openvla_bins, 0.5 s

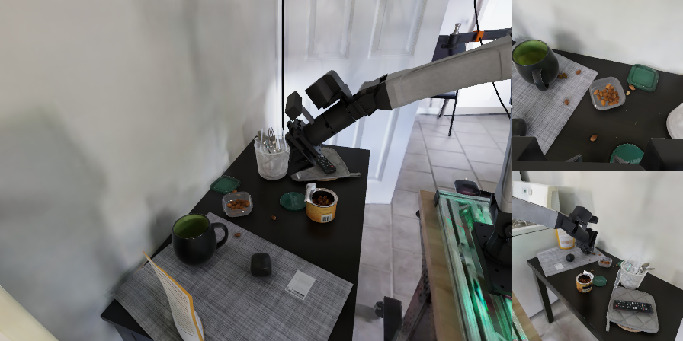R 93 -8 694, -72 49 49, 15 -58 80, 36. Camera 555, -5 -84 -55

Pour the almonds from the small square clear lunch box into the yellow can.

95 147 155 129 105 116 120
